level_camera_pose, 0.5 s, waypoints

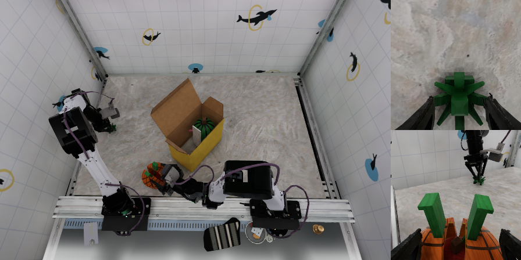R -176 829 282, -86 9 51, 51 -1 86, 72. L -460 906 553, 23 97 12, 50 -1 -87, 45. Camera 946, -3 87 50, 100 3 0
R456707320414509551551499586072 L385726388523597512550499413045

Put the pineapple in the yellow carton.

R455708321417510555555499584067 L385726388523597512550499413023
